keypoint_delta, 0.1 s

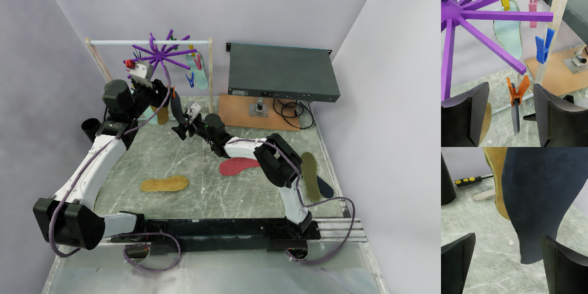R -161 670 534, -86 -2 52, 51 -8 85, 73. L -189 491 545, 41 2 91, 91 -1 -41, 49. Camera 856, 2 85 52, 100 -2 0

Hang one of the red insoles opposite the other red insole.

R500503500498501496502502504 L486503464501501500492501501
